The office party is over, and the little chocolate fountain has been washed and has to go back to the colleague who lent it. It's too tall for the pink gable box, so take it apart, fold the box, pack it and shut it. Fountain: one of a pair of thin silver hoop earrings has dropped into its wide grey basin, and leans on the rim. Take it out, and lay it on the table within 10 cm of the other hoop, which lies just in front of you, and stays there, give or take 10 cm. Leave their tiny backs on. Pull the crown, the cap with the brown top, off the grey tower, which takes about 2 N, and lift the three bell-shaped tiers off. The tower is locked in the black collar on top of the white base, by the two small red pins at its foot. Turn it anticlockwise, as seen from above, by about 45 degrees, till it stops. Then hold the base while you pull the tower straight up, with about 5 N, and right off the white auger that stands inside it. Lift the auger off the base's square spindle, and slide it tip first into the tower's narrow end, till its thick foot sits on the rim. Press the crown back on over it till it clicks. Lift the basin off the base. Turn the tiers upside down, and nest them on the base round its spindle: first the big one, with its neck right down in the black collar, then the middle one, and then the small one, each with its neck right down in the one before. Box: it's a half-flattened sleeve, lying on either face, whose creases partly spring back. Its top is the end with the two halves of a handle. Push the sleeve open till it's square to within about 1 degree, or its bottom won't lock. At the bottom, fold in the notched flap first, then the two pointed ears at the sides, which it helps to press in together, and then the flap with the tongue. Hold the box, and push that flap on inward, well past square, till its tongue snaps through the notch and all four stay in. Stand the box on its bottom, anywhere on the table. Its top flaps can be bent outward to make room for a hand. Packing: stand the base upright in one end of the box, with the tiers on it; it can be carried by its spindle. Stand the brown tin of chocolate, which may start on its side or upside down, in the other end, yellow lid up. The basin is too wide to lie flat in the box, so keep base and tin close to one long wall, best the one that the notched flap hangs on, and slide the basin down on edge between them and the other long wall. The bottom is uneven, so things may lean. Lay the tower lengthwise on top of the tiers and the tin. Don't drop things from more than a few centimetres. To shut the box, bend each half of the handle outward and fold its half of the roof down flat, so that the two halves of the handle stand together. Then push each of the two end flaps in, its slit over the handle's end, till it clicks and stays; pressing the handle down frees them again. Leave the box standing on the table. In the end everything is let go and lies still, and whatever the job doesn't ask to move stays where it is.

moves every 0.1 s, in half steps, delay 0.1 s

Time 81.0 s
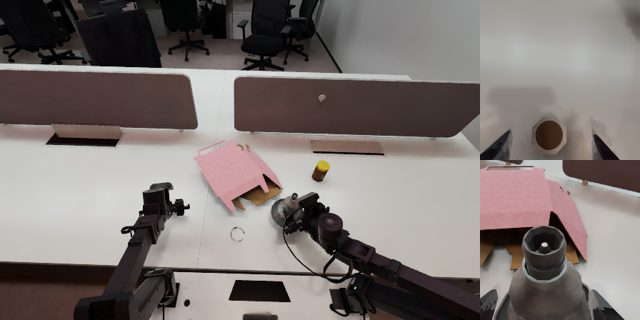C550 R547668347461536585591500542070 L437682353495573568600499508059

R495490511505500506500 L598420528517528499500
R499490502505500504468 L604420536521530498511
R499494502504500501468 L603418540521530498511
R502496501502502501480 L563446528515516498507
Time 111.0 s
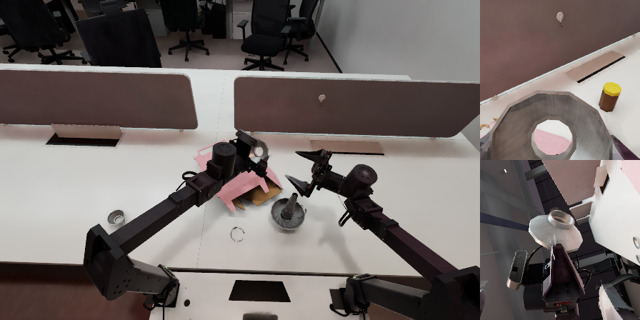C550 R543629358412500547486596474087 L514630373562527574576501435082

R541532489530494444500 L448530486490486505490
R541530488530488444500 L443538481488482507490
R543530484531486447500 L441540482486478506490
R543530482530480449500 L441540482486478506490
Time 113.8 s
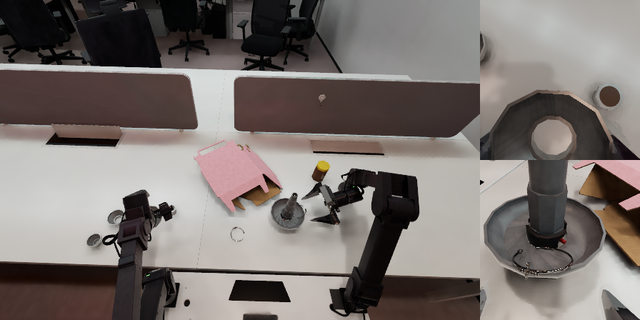C550 R567689349408536484481496598087 L416681333472584546584498554082

R497492489489502503500 L397564441477462485490
R497492489489502503500 L426560461486474490490
R497492489489502503500 L456558478492486493490
R498494493491502501500 L485554493497496495490
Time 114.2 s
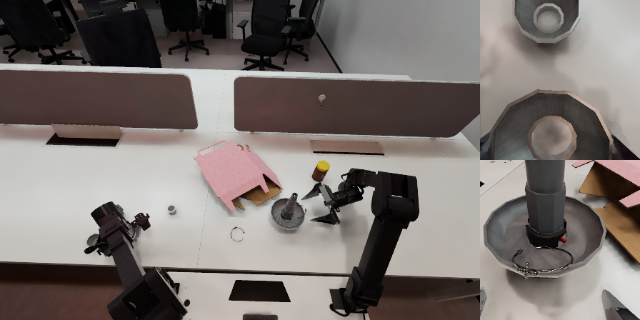C550 R567688349408535483481499598087 L400692324470590530572500570082

R499496496 L495554496
R499496498 L502534501
L502514501
L501504502
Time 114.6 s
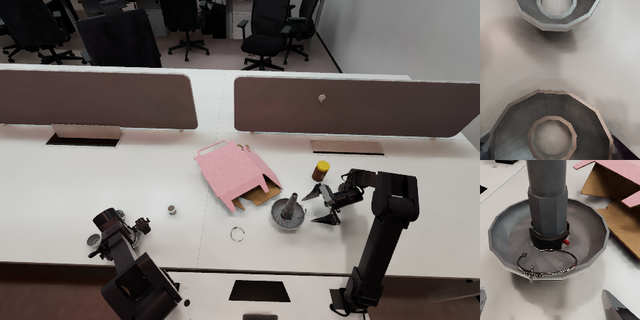C550 R567688348408535482482501598087 L399698324470591530571500570082

L504506499
L504506499
L504506499
L504504499
L502504499
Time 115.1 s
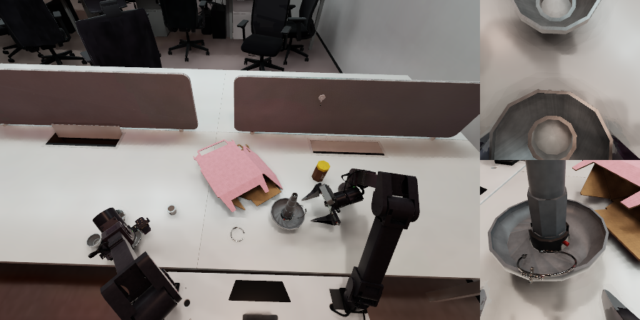C550 R567688348408534483482501598087 L400698324471591530571500570082

hold
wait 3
R482520497500500506500 L501500498500500500514
R462540493499502510500 L501500498500500500506
R452546494499502510500 L506466495500500500505
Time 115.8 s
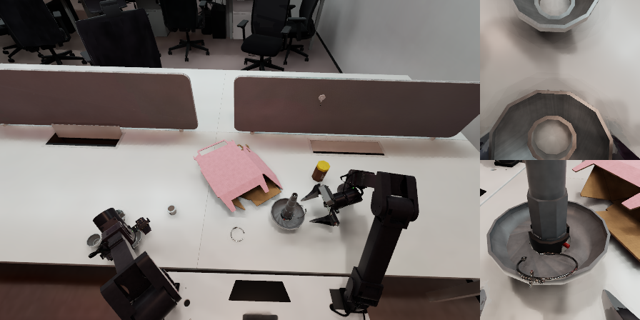C550 R562691346406531483482502598087 L400698324471591530571499570087

R453540496501504509500 L508432494
R454530499503504505500 L536416498504514501500
R456524499 L567426500507526498500
R458516500 L606444509511544497500
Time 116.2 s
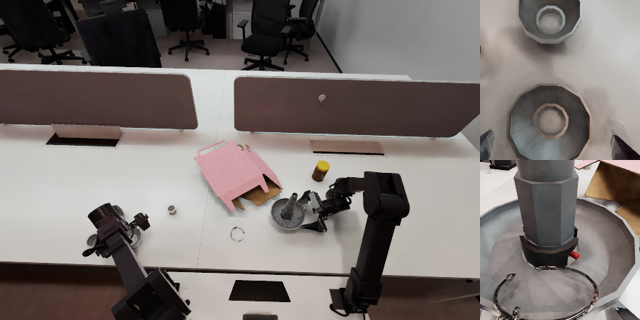C550 R553697345405528483483501599087 L408684324473588538579497562087

R458514502 L626454518515554498500
R474510503 L638460521518558497469
R489504507 L636464519518558495469
R500500506500502500472 L633462518520556496480
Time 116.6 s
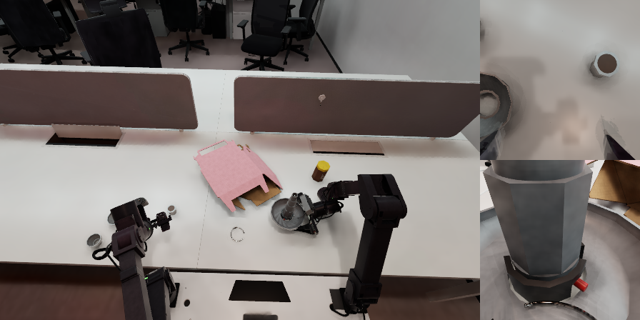C550 R549698344406529484483501599087 L430676329490583555595492529060

R501500504501500502472 L628460520522554496495
R501500504502500501483 L625456522522552496500
R501500504502500501487 L625452528525552495500
R501500504502502501487 L627448530527552494500
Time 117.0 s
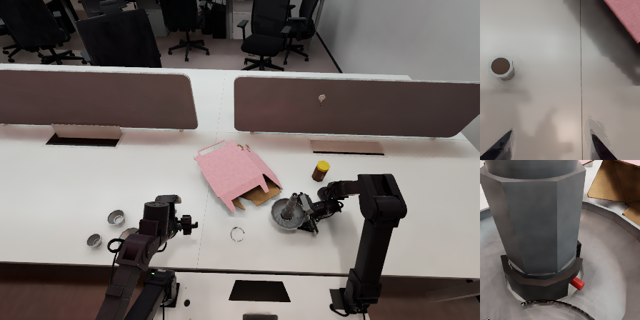C550 R549698344406529484483502599073 L456670332518576563598488487056

R501500504502502501487 L629448531528554492500
L630446531526554489500
L633444530527556487500
L635442529527560485500
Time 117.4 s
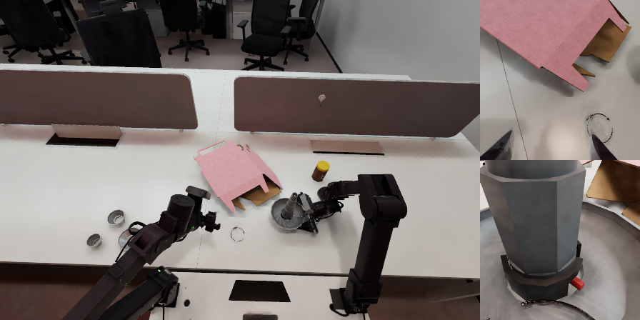C550 R549698345405528484484502599073 L480662336544566561587487452056

L636442527528562483500
L639440524529564482500
L642438522529564482500
L643452519529566480500
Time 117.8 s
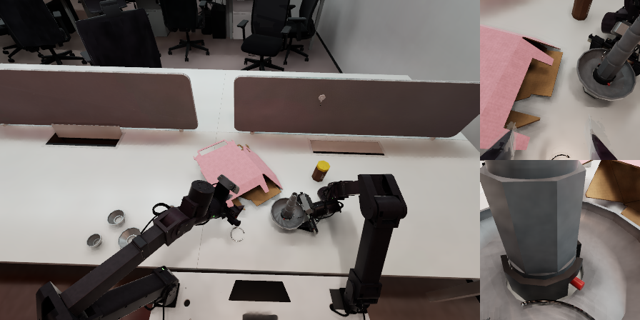C550 R549698345405528484484502599073 L509655342574552543556489418056

L641468516530566478500
L640496507528566477500
L635514502528566475500
L585506497520542483500
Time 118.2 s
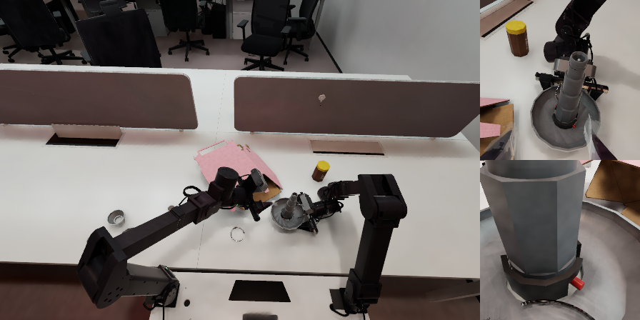C550 R549698345405528484484502599073 L531658344590540519522495403056

L534486498514518490500
L510472501509506492500
L504482499506504495500
L503486497
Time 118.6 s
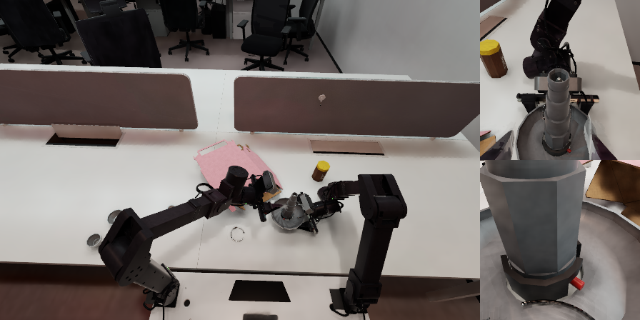C550 R549698345405528484484502599073 L535657344592536513514499401056

L504488499
L502490501
L502492501
L501496498
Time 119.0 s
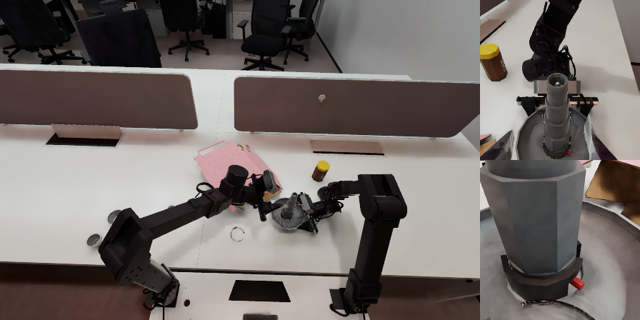C550 R549698345405528484484502599073 L536656344593535513514500401056

hold
hold
hold
hold
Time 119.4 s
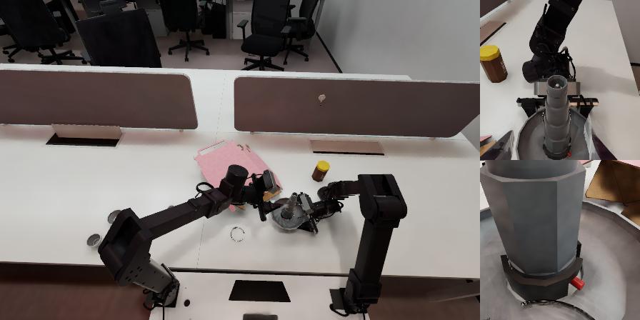C550 R549698345405528484484502599073 L536656344593535513514500401056

L524516503
L550534507
L554536508
L543524511
L538510514
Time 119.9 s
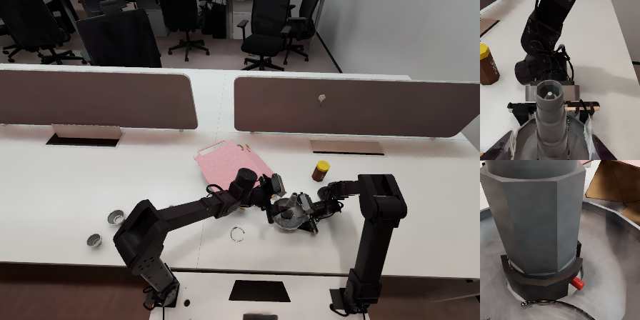C550 R549698345405528484484501599073 L545661344593535511512500401056

L538514512
L522512509
L508506507
L500502506499496498460
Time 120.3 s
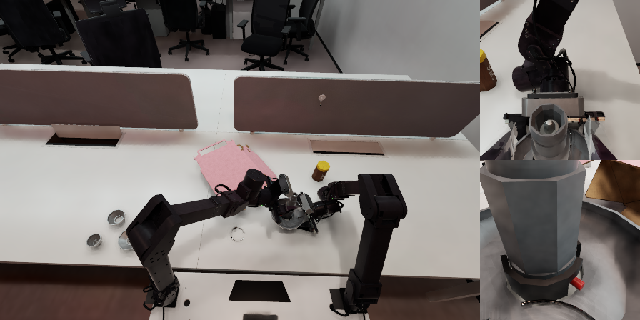C550 R549698345405528484484501599073 L549663345593535511512501401056

L500502506498496499460
L499506504498496501472
L499508504498498501490
L499508504499498502490
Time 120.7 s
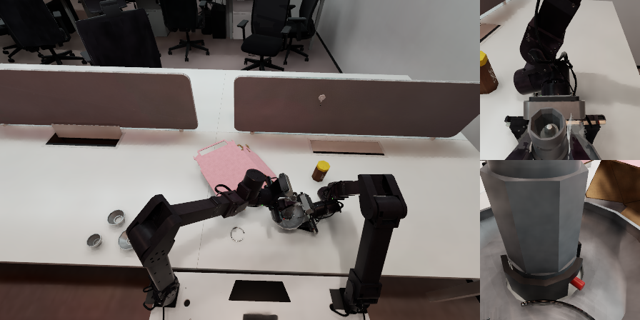C550 R549698345405528484484501599073 L549662345594533512513500401026

L499506502499498502490
L499506502
L499506502
L499506502
L498506501
L498506501
L498506499
L498506499
L498504501
L498504501
L500504500
L500504500
L498504499
L499504502498480501490
L499504504498460501490
L496504507498446501490
L495504509498444499490
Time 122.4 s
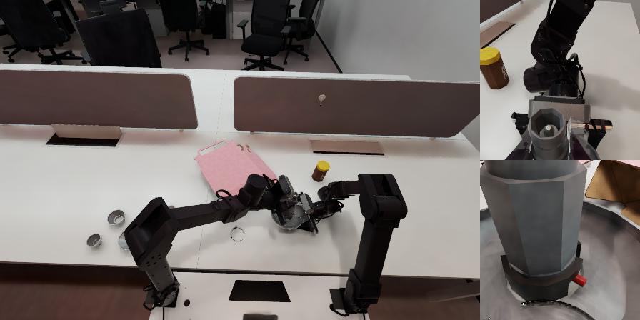C550 R549698345405528485484501599073 L549662345589533530532501405026

L493504508496444499490
L493506508496444501490
L494506506496444501490
L494506506496444501490
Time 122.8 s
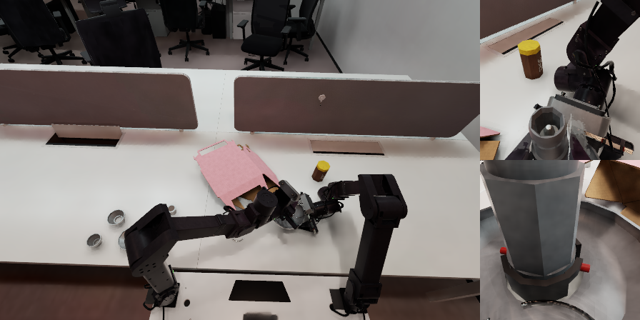C550 R549698345405528485484501599073 L549662346573533560563501422026

L492506506496446499490
L493506504496448499490
L496506501496468501490
L498506501496486501490
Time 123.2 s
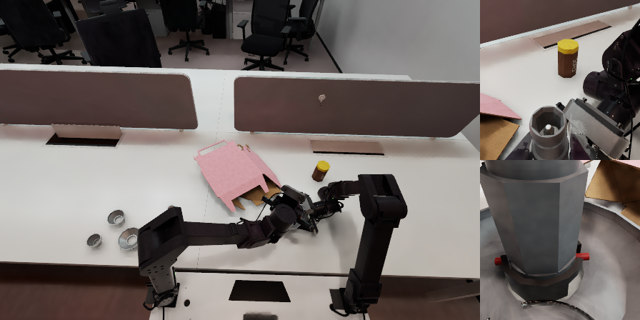C550 R549698345405528485484501599073 L549662346552533579584501445026

L498496501
L498484501
L498474499
L498466499
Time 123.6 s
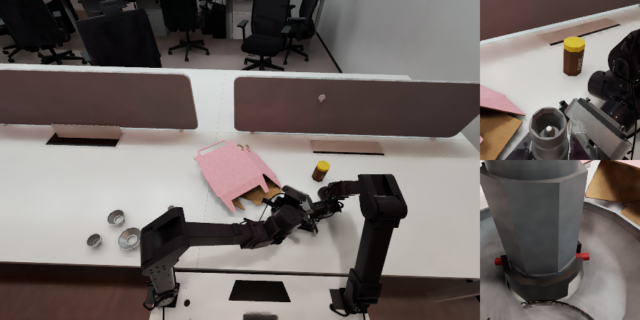C550 R549698345405528485484501599073 L549662346550536579584501446026

L499442502
L501420504504500493490
L501396504505498489490
R502504494 L502372507508498486490
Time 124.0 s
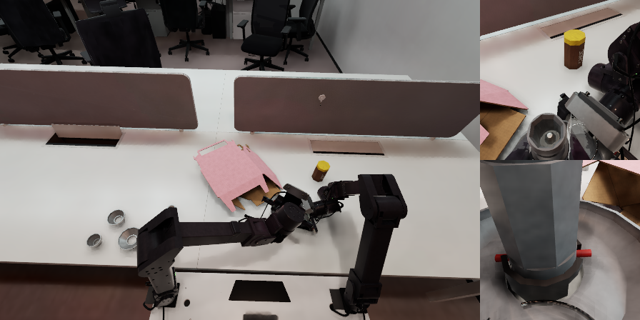C550 R549698346405528485484500599073 L548654346549538578584503446026

R500502494 L502376507506498487490
R500502494 L501390502505500491490
R499500496 L502394501502502492490
L502392499502502492490
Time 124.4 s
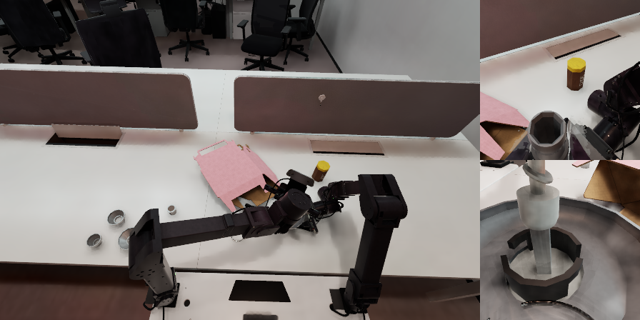C550 R549698345405528485485500599073 L548639347548537580585503448026

L503392497503504490490
L503394497501504490490
L504426495500504492490
L506458494500504492490
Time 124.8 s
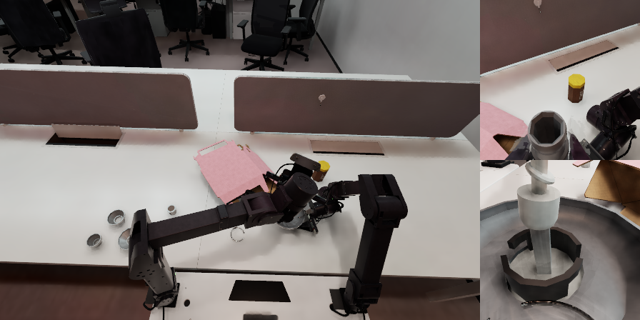C550 R549698345405528485484501599073 L547625347548537580585503448026

L508482494500504494490
L507476496503504490490
L507470496504504489490
L507468496502504486490
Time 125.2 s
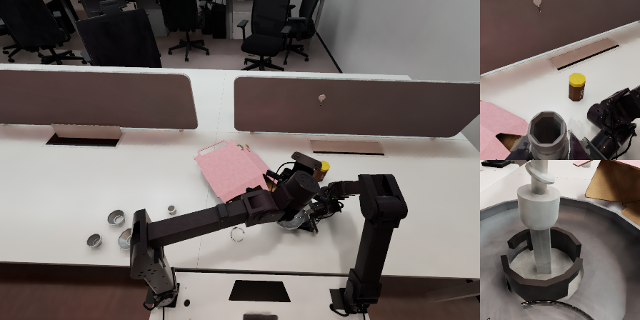C550 R549698345405529485484501599073 L548626347547538580585504448026

L506472495502504488490
L505478497502502492490
L502488499
L502496501
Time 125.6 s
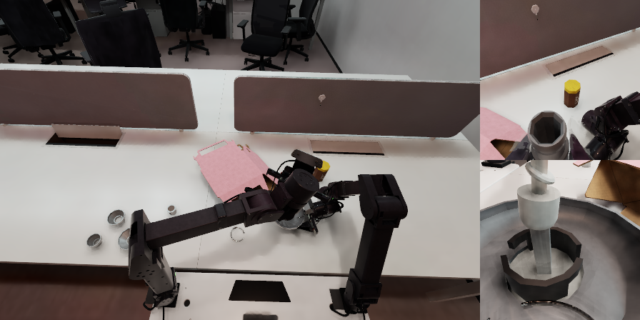C550 R549698345405529485484501599073 L548622347550535579585500447026

hold
hold
R500500500499500502515 L477502499508504500490
R500500500499500502515 L455506497518510501490
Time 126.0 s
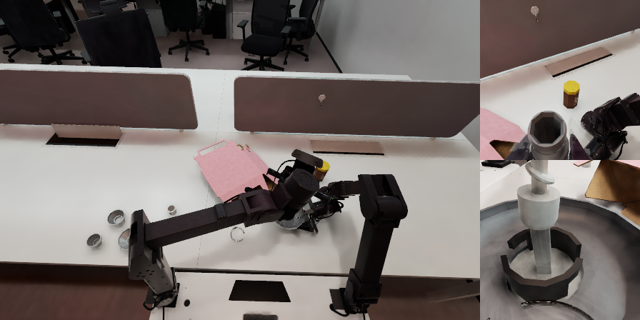C550 R549698345405528484484501599081 L546623346552533579583502445026

R502500501499500502512 L442504497524512503490
L444500500527512502490
R529492507 L447500496527514502490
R557484511 L447502496526514504490
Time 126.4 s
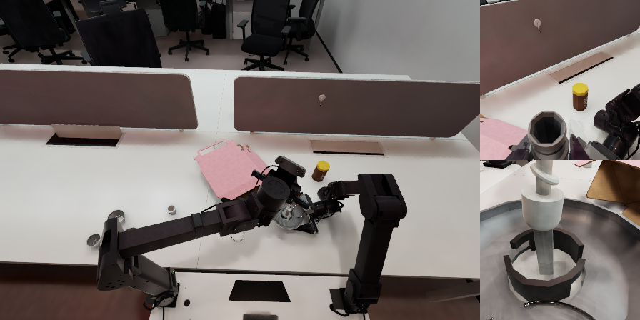C550 R552697346405527485484501599087 L534624345557521579579512440026

R577474509500500492500 L447502496527514502490
R577470502503496482500 L447504496527514502490
R568464502504506480500 L447504494526516504490
R561460504504518480500 L448504492526516504490
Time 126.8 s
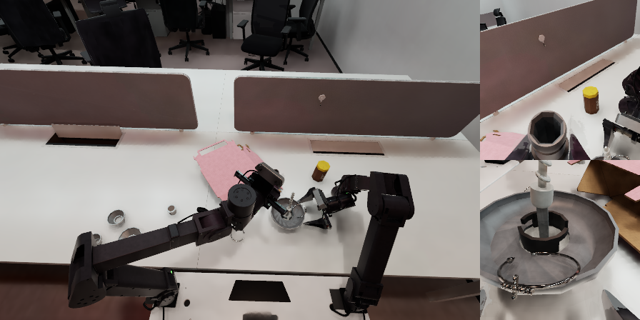C550 R564692348407535488487499599087 L524625345562511577574522437026

R537468503501536490500 L448504492526514504490
R514478502500550500500 L450506493526516504490
R501480509501558509500 L448506492526516504490
R502474520503562511500 L449506491526516504490
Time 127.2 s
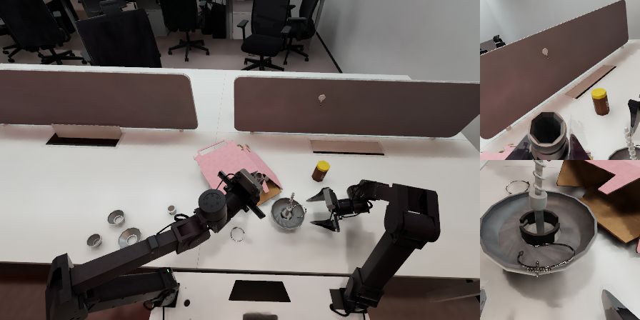C550 R568687347409538514514498599087 L512626344568500573569533436026

R504476522503552511500 L461506492520514502490
R506478523501540509500 L473504494516512503490
R505482518501534509500 L479506494514510502490
R506484514502532507500 L477506493513510504490
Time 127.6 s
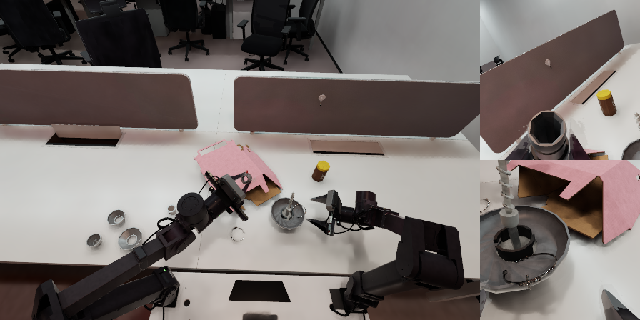C550 R568684348415533541543500590087 L504627343573492568564542436026

R507480517505544506500 L464508493518512503490
R507474517505554506500 L452508492522514505490
R508466521506562508500 L449510491524516505490
R510464522507566511500 L449508489524518503490
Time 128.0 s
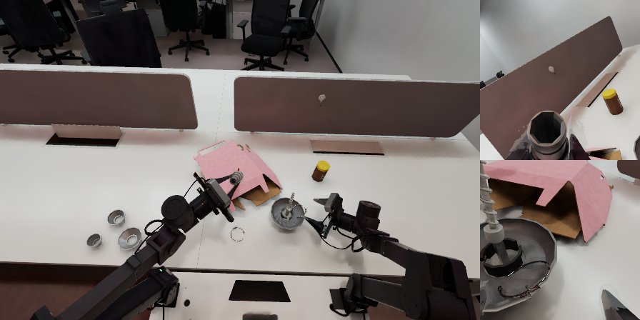C550 R568681348428530562565500576087 L495628343576486563561550438026

R493470502505554510500 L474508490516514503490
R476474482506542508500 L496504493506510502490
R462484466503524505500 L503502497
R460494461499516502500 L502506501
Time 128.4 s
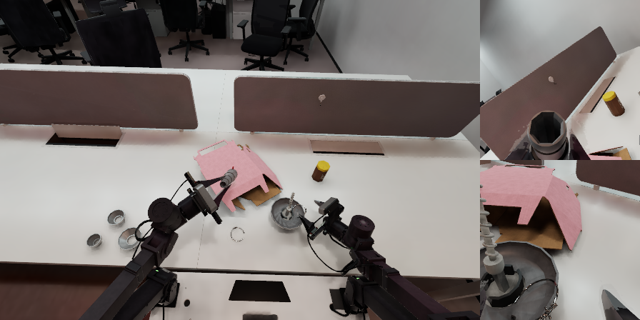C550 R561677342443526578581500559087 L492628341580482557556555438026

R458498458498510501460 L501506502
R458496458499510502460 L501506502
R480496477501510502466 L502504501
R501494498502510501485
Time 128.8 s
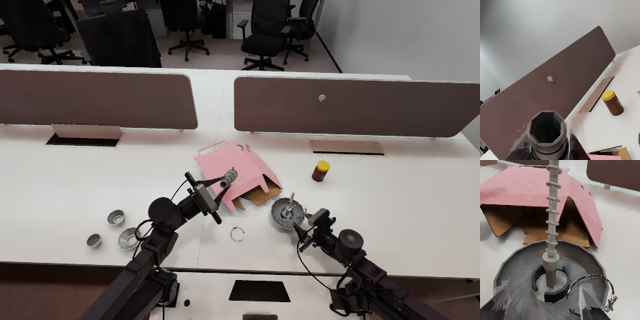C550 R553678335444527578581501558043 L492628342580483557556555438026

R508492509502510501495
R504488507503506503500
R503486509505506504500
R503484509505504504500
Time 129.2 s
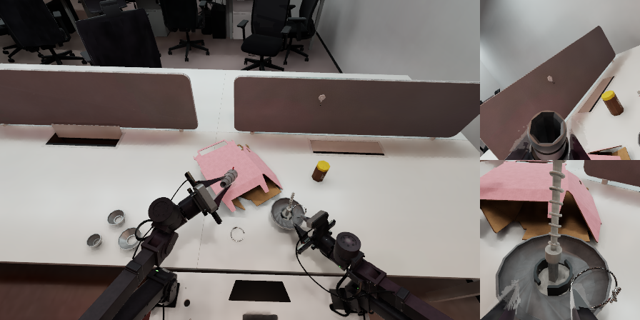C550 R554678335446528579583501556040 L492628342580483557556555438026

R502486507505504504500
R501488504
R501492502
R499496502
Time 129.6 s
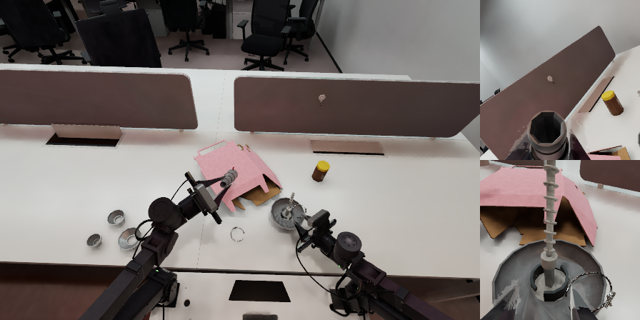C550 R554677336446526580583501555040 L492628342580483557556555438026

hold
hold
hold
hold
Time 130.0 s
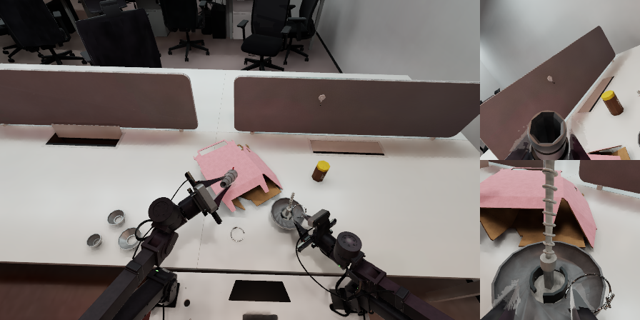C550 R554677336446525581583501555040 L492628342580483557556555438026

R484508524492500493500
R466516548485500489500
R465512552490500493500
R473508542497500497500
R479508533
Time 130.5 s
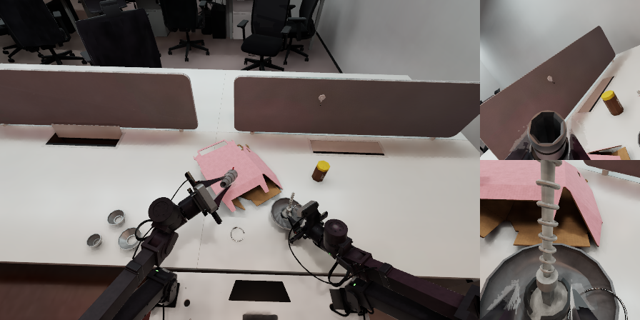C550 R548681345449536578583500555040 L492628342580483557556555438026

R481508530
R488502517
R496498505
R500500500502498501468
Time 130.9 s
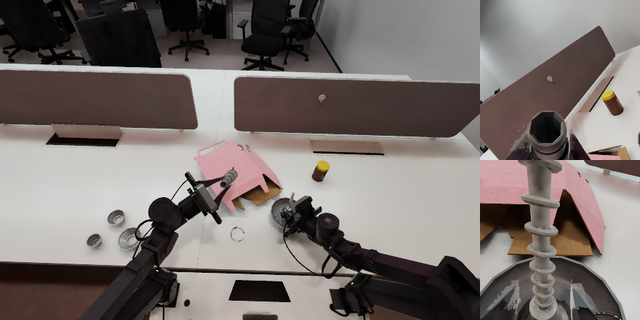C550 R546681348449535578584500555040 L492628342580483557556555438026

R499502498500498500468
R499504498500498500481
R501506496498498499492
R501504496498498499492
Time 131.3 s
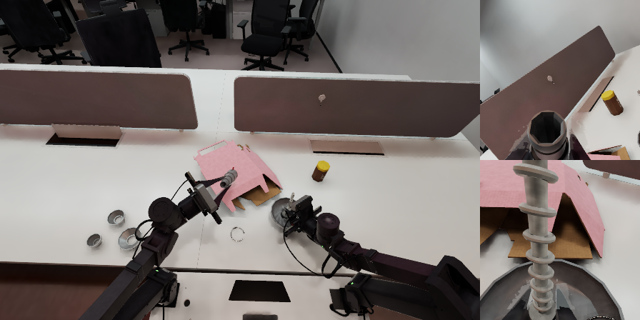C550 R546681348448535578583501555017 L492628342580483557556555438026

R501504498498498499492
R499506498
R499504498
R499504498
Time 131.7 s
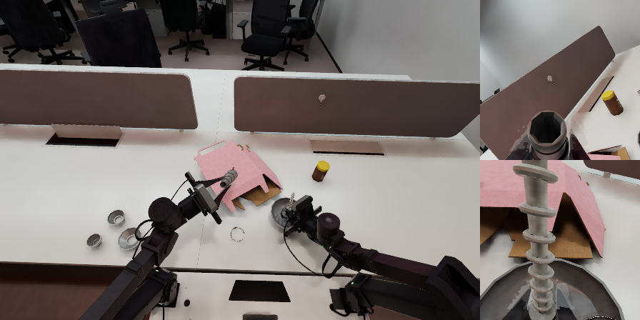C550 R546681348448535578583501555017 L492628342580483557556555438026

R501504498
R501504498
R499504498
R501504498
hold
R501504498
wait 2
R501488498
R501474498
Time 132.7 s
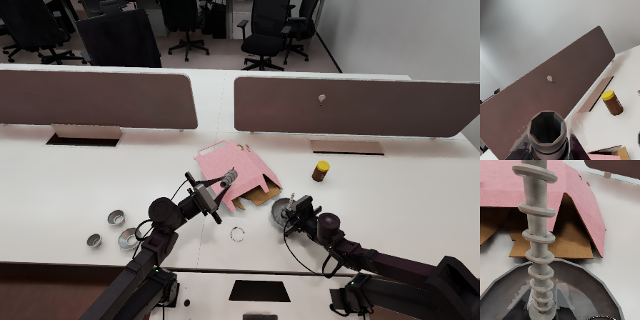C550 R546681348448535577583501556017 L492628342580483557556555438026

R508462486
R518450476
R525432466501502509490
R532434456490500512490
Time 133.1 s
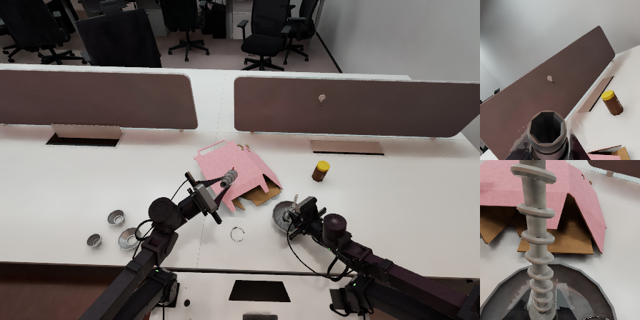C550 R549674342446537576582502557017 L492628342580483557556555438026

R507402469458492533490
R482374484432482552490
R464354493417478567490
R461360490411476567490
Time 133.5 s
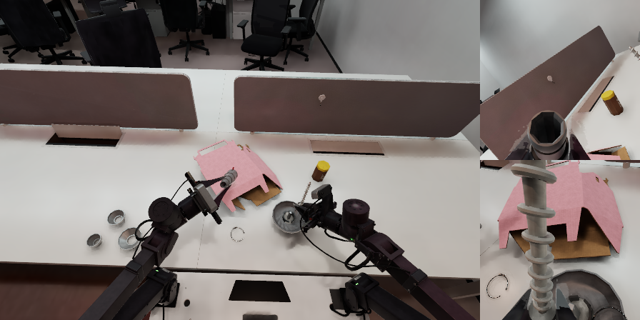C550 R547650339426543552568551553017 L492628342580483557556555438026

R450366485403476558490
R440368477397476550490
R417386462390478538490
R401404449387478526490
